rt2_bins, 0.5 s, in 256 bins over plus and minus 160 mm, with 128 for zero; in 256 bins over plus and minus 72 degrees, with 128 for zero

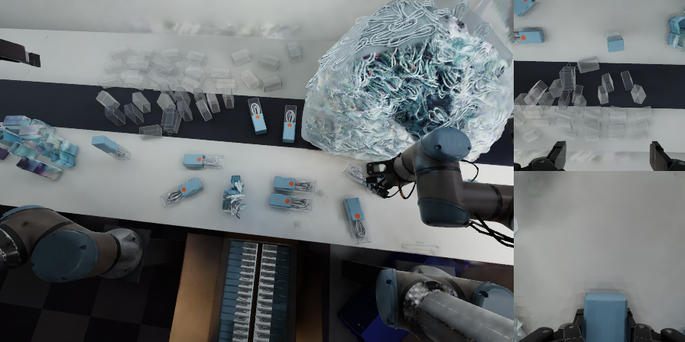R 308 -342 22, -1 0 -100, -88 47 1, 42. L 379 535 420, 48 0 -88, 0 100 0, 87. Camera 84 -8 754, 30 9 -95, 12 -99 -6

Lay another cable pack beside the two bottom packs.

0 128 128 156 128 128 128 172 128 128 128 128 128 128 0
